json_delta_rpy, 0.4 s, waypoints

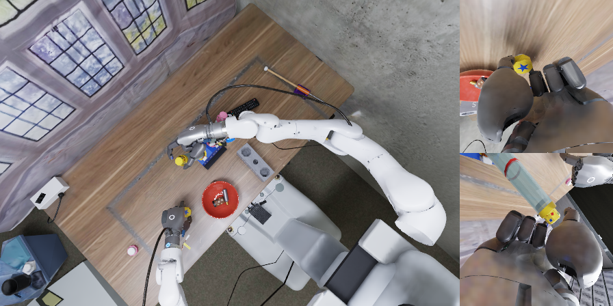R 608 114 264, -18 76 -62, -98 -14 11, 51, tips -54 -130 238, -50 -194 238, -17 -140 135, 2 -140 134, 18 -144 125. L 481 266 58, 0 0 -100, 95 -32 0, 40, tips -63 140 229, -62 192 229, -28 144 137, -6 147 132, 11 152 128. Camera 395 82 1123, 11 -13 -98, -74 -68 0

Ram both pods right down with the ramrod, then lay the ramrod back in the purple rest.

{"right": {"position": {"x": -0.8, "y": -37.2, "z": 26.7}, "rotation": {"roll": 0.2, "pitch": 0.0, "yaw": 0.0}, "grip": 0.56, "thumb": {"thumb_x": 0.1, "thumb_y": -0.1, "thumb_z": 0.0}, "index": {"index_x": 0.0, "index_y": 0.1, "index_z": 0.0}, "ring": {"ring_x": 0.0, "ring_y": 0.1, "ring_z": 0.1}}, "left": {"position": {"x": 0.1, "y": 0.0, "z": -0.1}, "grip": 0.00, "little": {"little_x": 0.0, "little_y": -0.1, "little_z": 0.1}}}
